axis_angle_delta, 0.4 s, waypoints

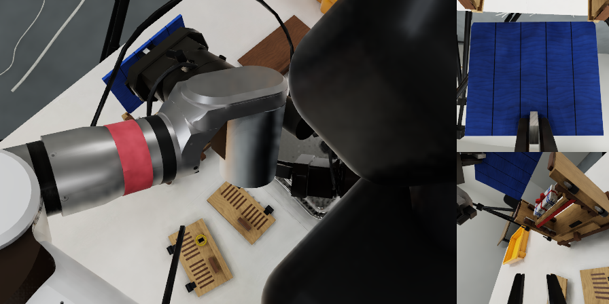R 214 -43 203, 83 51 -23, 11 -54 -83, 20. L 422 1 354, 78 -8 -62, 3 100 -9, 8. Camera 106 162 884, 24 -24 -94, -71 -71 0

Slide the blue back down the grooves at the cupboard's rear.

right position: 0.0 0.0 0.0; gripper: 2.0
left position: 0.1 -0.8 -9.3; rotation: 0.94 -0.19 -0.28 5.3; gripper: 0.0
